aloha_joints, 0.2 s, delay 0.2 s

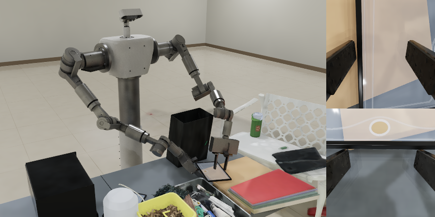R joints 141 -99 -124 -26 56 47 -56, 587 48 27, 30 58 -76, 89 -46 0, 77. L joints -133 -94 141 -40 -45 60 -3, 643 168 44, 9 -31 -94, -46 -86 24, 58. Camera 1660 -1196 1020, -70 63 -34, 67 74 0
[-2.318, -1.639, 2.462, -0.690, -0.780, 1.048, -0.050, 0.61, 2.458, -1.736, -2.166, -0.448, 0.971, 0.813, -0.983, 0.82]

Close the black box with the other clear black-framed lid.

[-2.318, -1.635, 2.462, -0.700, -0.782, 1.054, -0.053, 0.82, 2.446, -1.715, -2.170, -0.498, 0.947, 0.843, -0.942, 0.82]
